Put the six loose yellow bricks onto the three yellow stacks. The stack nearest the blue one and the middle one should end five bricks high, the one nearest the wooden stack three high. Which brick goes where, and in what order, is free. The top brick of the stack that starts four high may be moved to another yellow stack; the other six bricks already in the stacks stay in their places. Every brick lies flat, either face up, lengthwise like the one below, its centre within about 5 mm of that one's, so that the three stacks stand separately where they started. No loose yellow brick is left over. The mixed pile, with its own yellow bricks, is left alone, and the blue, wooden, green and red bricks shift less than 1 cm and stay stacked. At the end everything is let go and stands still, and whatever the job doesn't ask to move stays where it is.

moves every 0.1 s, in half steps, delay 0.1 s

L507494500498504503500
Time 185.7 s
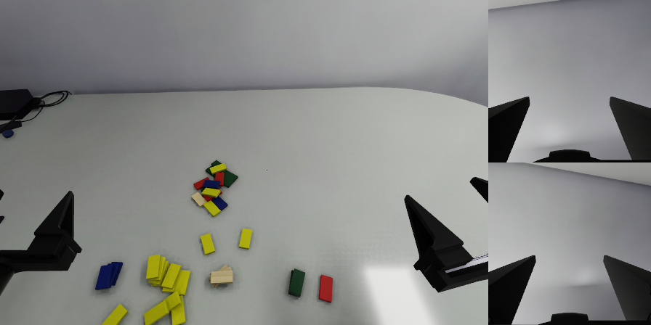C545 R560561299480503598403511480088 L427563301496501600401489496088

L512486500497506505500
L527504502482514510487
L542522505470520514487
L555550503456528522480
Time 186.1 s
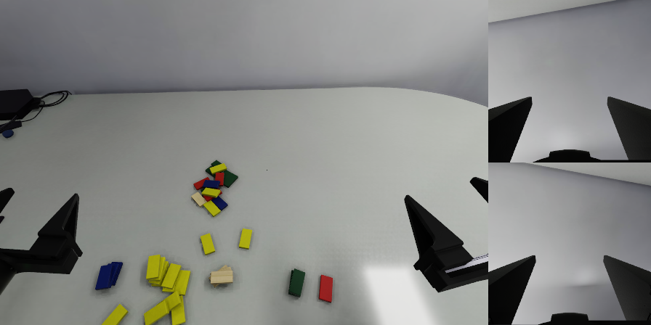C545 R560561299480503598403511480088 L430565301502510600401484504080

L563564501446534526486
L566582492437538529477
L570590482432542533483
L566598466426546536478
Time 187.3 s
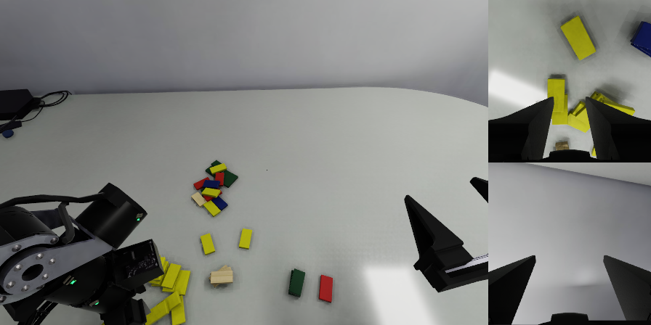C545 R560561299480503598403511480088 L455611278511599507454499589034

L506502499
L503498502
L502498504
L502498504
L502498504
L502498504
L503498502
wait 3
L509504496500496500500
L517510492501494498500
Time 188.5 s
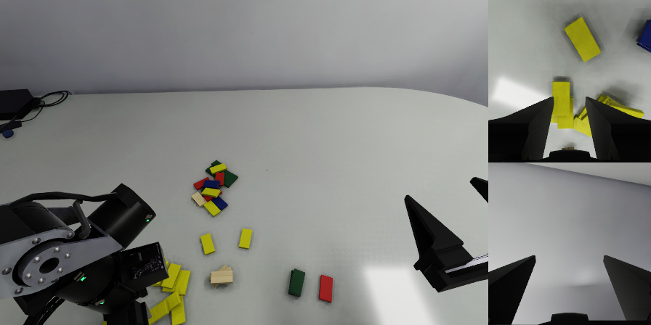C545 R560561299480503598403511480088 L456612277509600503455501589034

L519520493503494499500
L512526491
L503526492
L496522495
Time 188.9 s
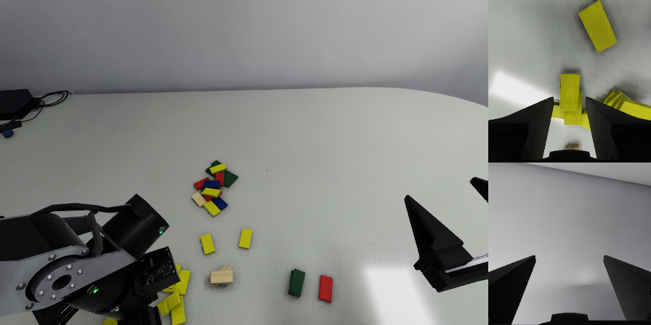C545 R560561299480503598403511480088 L460614276511599505453501588034

L494514499
L494508499
L496504500
L496502500
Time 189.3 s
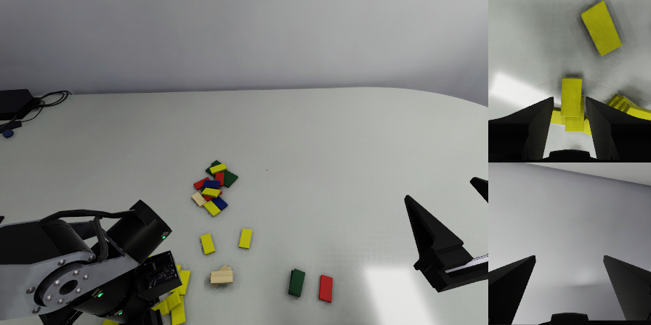C545 R560561299480503598403511480088 L460616276511599505453501588034

L496502500
L496502500
hold
hold
hold
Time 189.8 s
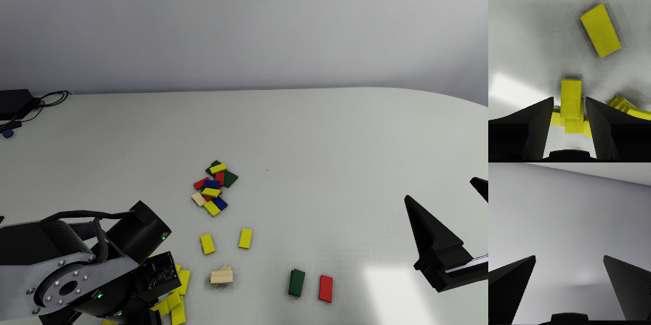C545 R560561299480503598403511480088 L460617276510599505453500588034

hold
L500502500500498500476
L500502500500498500476
L500500500500500500487
L500500500499500502490
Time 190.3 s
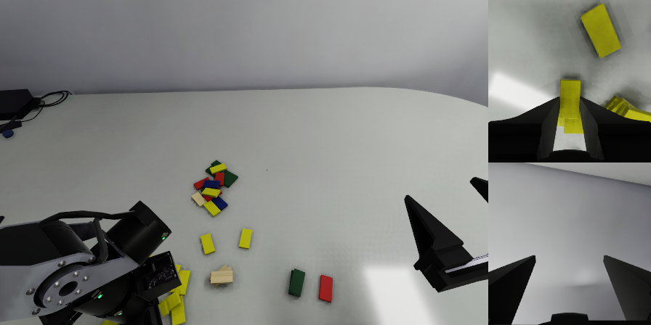C545 R560561299480503598403511480088 L460617276510599505452500588020

L500496500499498502490
L500490500497498501490
L496480510493480503490
L495472523491462504490
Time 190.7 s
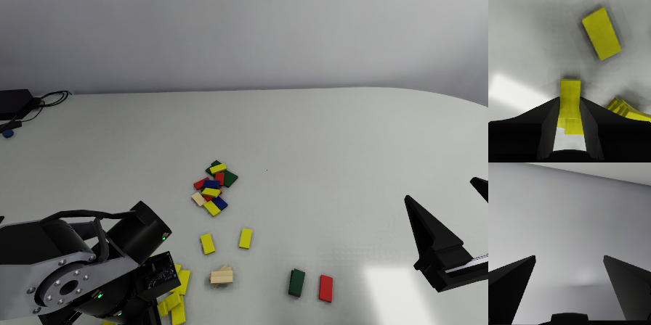C545 R560561299480503598403511480088 L459616276508600504449501586020

L494466541487440506490
L489466548481424507490
L489470556480414509490
L488474558478410510490
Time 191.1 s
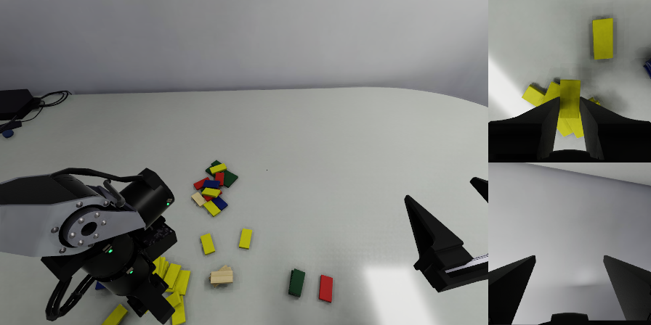C545 R560561299480503598403511480088 L457610283502600494411504546020

L490486555479416508490
L489496552481422507490
L491502537485444505490
L495504527489462503490
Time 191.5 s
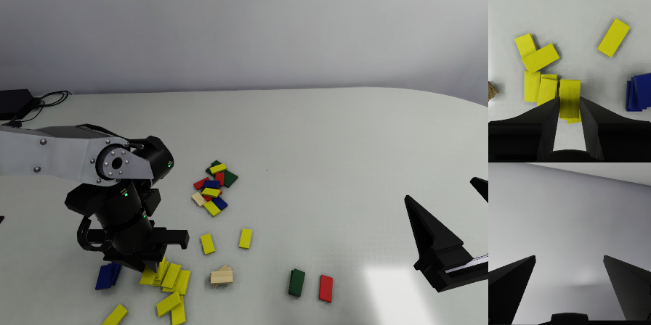C545 R560561299480503598403511480088 L455609292502599483400501498020

L499502513493480500490
L500498507497494498490
L502496501
L502496501
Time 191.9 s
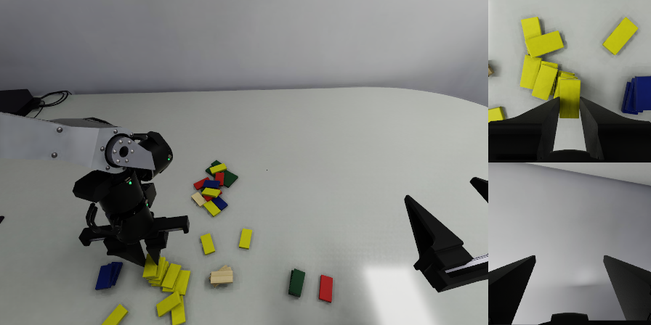C545 R560561299480503598403511480088 L454609294503598480401500486020

hold
hold
hold
hold
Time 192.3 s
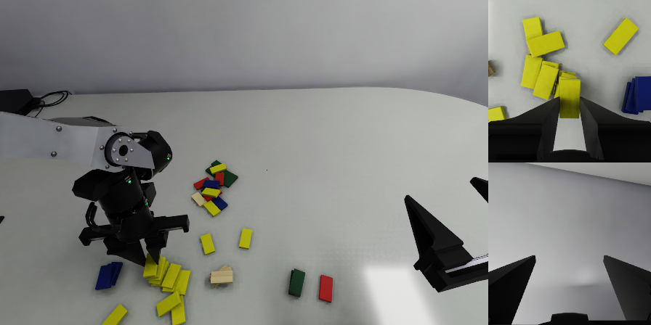C545 R560561299480503598403511480088 L454609294504598480401501486020

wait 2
L498502499
L498506499
L500508500
L500510500
L500508500
L500508500
L500506500
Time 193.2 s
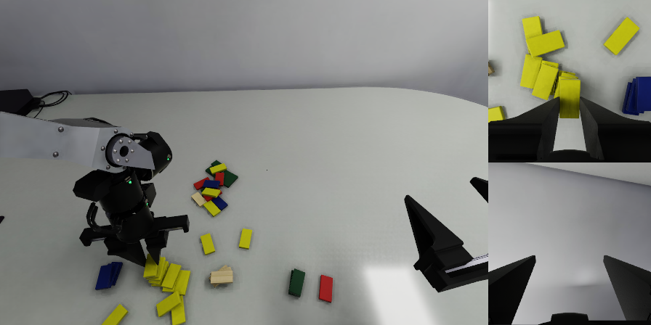C545 R560561299480503598403511480088 L454610294504598479401501485020

L500504500
hold
hold
L500504500502500501514
L500502500502500501514
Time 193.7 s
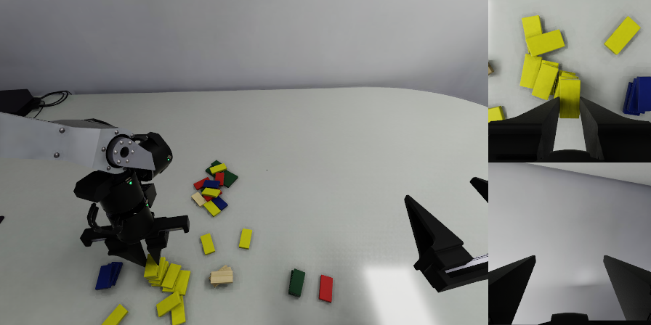C545 R560561299480503598403511480088 L454610294504598479401501485022

L500500500500500500509
hold
L500494500
L500490500
L505484491502494497500
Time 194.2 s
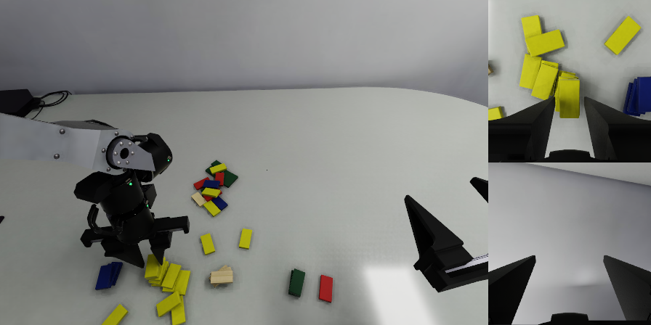C545 R560561299480503598403511480088 L454611294504598479401501485032

L512478481504488490500
L527486456506474475518
L538496434507464466518
L534510429507464466515
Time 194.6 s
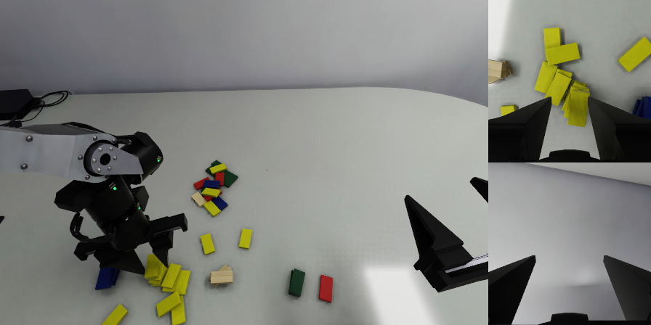C545 R560561299480503598403511480088 L459607290518597484405513471044

L533518436507470469507
L517520457505484484500
L506518475
L501510494
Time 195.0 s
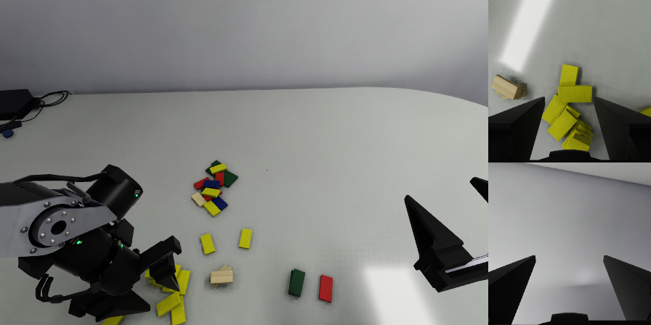C545 R560561299480503598403511480088 L464610280536593493415529455054

hold
hold
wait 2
L501504498498498499500
L501508498
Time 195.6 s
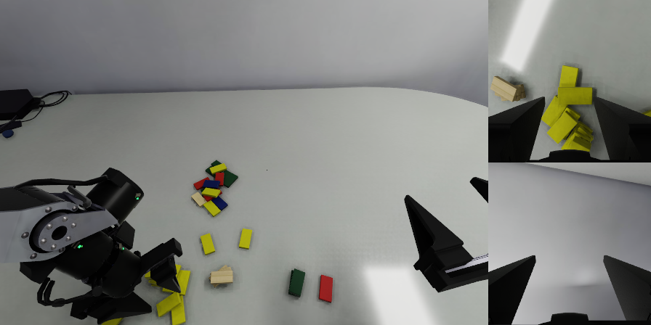C545 R560561299480503598403511480088 L464611280536593493415529455054

L501514498
L501518498498496499500
L501520498
L499520497
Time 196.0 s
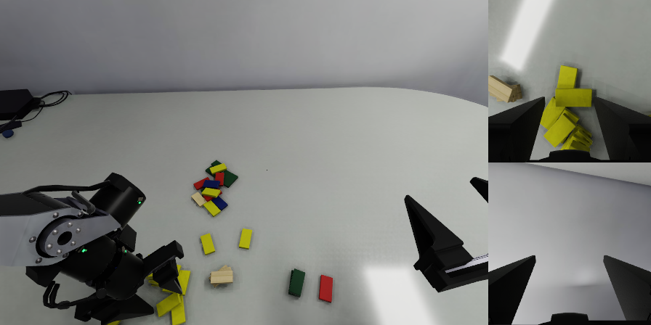C545 R560561299480503598403511480088 L464614280536593494416529454054

L501514498
L501510498
L500506500
hold
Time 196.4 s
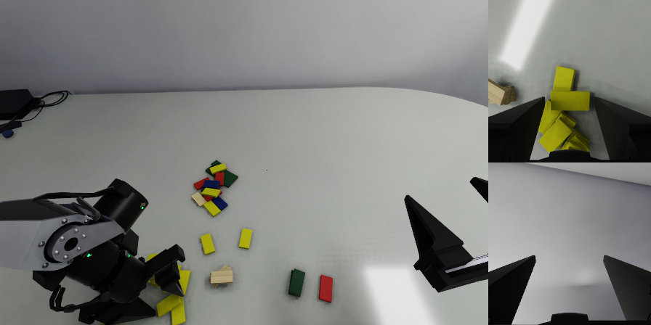C545 R560561299480503598403511480088 L464616280536593494416529454054

hold
hold
L501502498498498499476
L501502498498500499476
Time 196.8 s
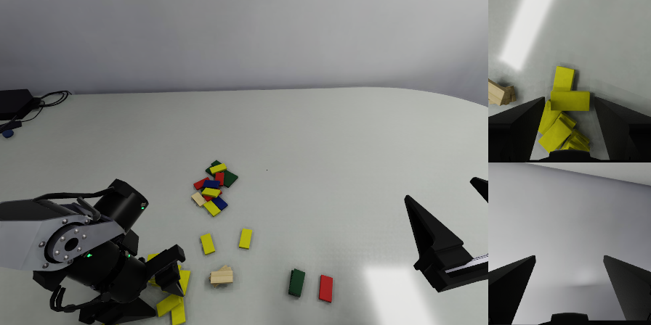C545 R560561299480503598403511480088 L464616280536593494416529454049

L500500500500500500487
L500500500500500500491
L500494500500498500491
L500488500499498502491
L504480509494478506490
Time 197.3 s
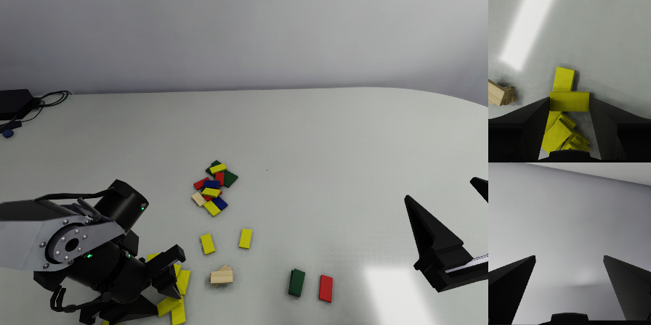C545 R560561299480503598403511480088 L464616279536593493417529453041

L507472516491458511490
L514472530491440515490
L518476535487428518490
L518488535484426518490
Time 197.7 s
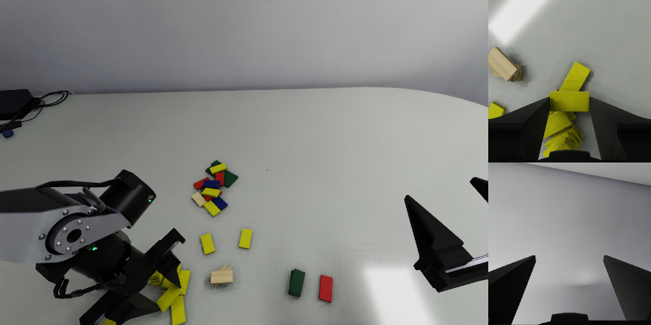C545 R560561299480503598403511480088 L465613282530595497439516423041

L517498534483428520490
L512506526488446516490
L512508519491464511490
L505504510497482505490
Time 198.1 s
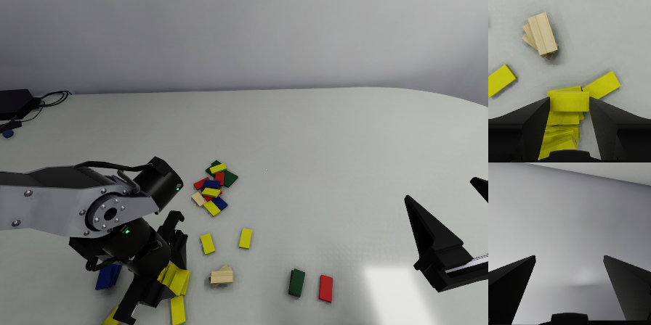C545 R560561299480503598403511480088 L468613288519598498479502402041

L503498507
L501496503
L501496503
L502496504
L501496503
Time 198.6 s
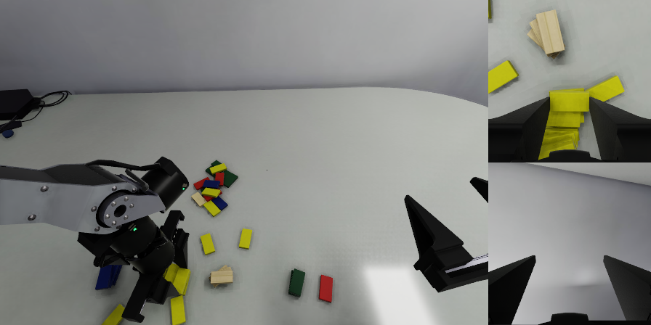C545 R560561299480503598403511480088 L468614288518598497484500401041

L501496503
hold
hold
hold
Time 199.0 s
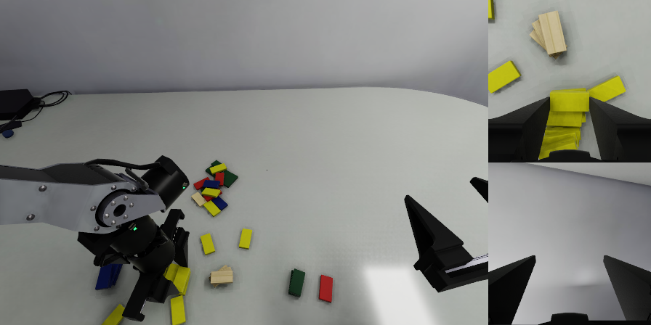C545 R560561299480503598403511480088 L468613289518598498484501401041

hold
L500504500
L500510500
L500514500
L500516500
L499514497
L499512497
L498508499
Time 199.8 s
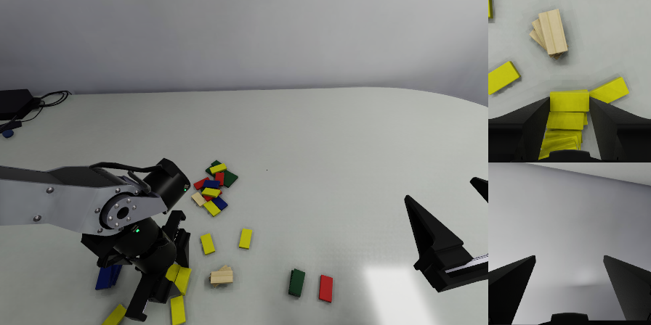C545 R560561299480503598403511480088 L469615289518598498484501401041

L498506499
L500504500
hold
hold
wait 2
